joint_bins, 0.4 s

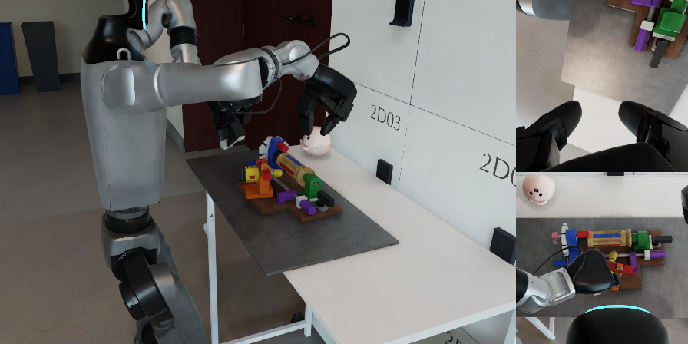R joints -88 -69 78 -14 -4 49 45, 331 -162 222, -23 -7 -97, 94 26 -24, 34, tips -16 63 128, -16 106 125, -50 44 59. L joints -116 52 -140 -46 -5 31 35, 221 48 143, 9 3 -100, 24 -97 0, 14, tips 7 73 121, 9 93 127, 46 41 54. Camera -90 -920 514, 34 85 -40, 93 -37 1

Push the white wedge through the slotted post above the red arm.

128 128 128 128 128 128 128 108 128 128 128 128 128 128 128 128 128 147 114 145 181 166 59 123 0 128 128 128 128 128 128 128 128 128
